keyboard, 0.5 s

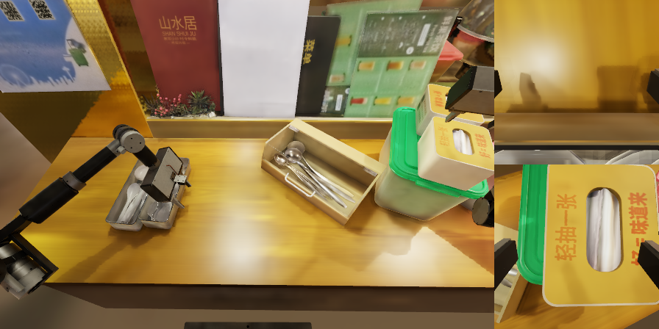R 492 337 408, 30 84 45, 90 -10 -41, 70. L -220 693 446, 36 93 -4, -11 0 -99, 81. Base. Head 0 50. Camera 734, 0 77 64, 100 0 0

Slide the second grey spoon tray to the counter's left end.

L> a30 w7 e1
